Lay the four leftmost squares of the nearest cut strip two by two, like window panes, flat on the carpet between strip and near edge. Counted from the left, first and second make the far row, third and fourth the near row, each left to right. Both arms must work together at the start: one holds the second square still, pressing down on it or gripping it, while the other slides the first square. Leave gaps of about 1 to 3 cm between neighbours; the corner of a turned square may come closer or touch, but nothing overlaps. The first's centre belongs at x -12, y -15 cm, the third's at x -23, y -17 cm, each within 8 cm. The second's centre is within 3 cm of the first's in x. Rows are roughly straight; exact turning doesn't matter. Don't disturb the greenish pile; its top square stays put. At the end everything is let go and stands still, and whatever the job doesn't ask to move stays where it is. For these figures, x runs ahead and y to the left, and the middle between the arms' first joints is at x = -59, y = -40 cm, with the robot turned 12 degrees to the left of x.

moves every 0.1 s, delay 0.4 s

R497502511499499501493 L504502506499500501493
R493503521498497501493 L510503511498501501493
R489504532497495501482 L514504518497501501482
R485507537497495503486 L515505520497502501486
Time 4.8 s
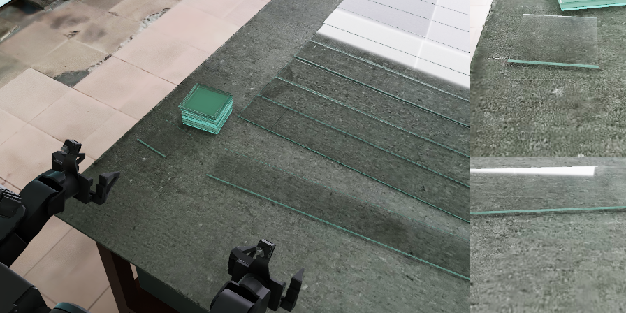C548 R523737399551535579584498446099e467736291 L425737460549534580585502447099e351736365

R483508540497495504493 L516508520497502502494
R484508539496495503487 L515509520496502502487
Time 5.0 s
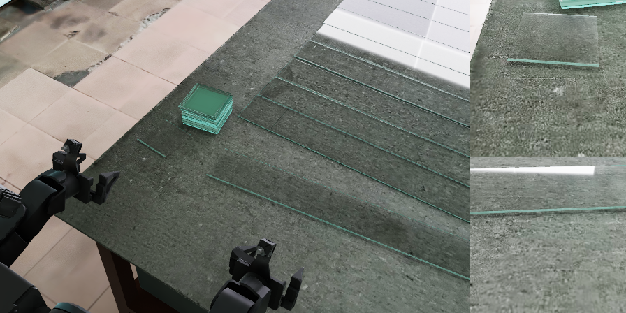C548 R523737400550535579585498447095e468736293 L425737461549536580585502447094e352736366

R484508539496495502487 L514509521496502502487
R484509538496494503493 L513508522496501502494
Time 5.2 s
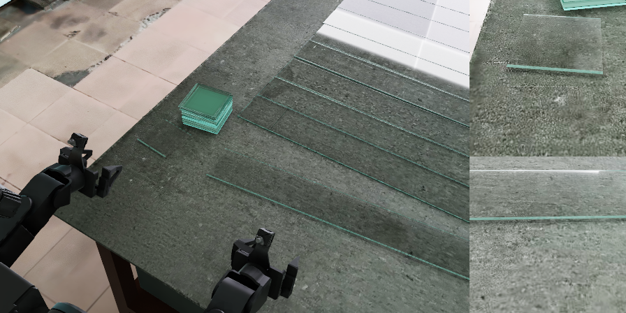C548 R522738406548537579586497449082e470736298 L428737465548538579585502447081e355736370

R483509538496494503487 L513509521496501503487
R484508538496495503487 L514508521496502503487
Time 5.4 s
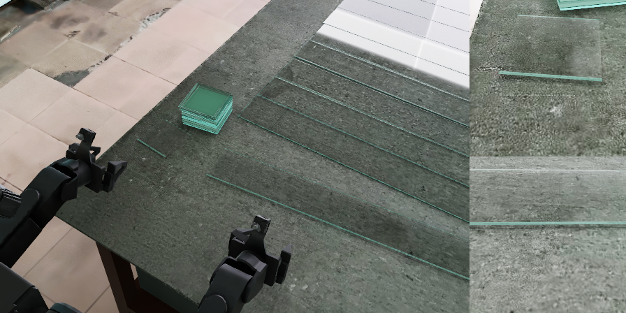C548 R520739413545540580588498452075e471737304 L431739469549540578584502446074e357736374

R483509539496495503493e512493532 L514508521496502502493
R483508539496494502487e514491532 L513508522497502502487
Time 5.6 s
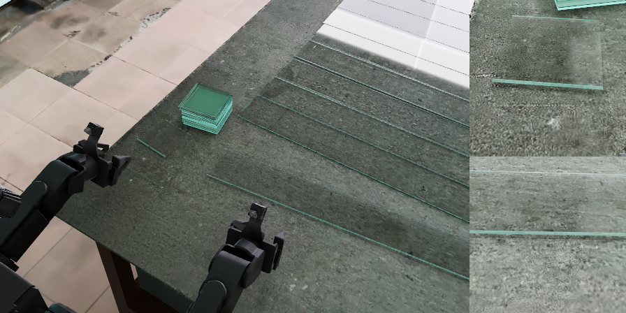C548 R518740420542542580589497455064e472736310 L433740473549543576584501446064e360736379

R484509538495494502486 L513509521496502503487
R486510536495495503493 L513510521496501503494
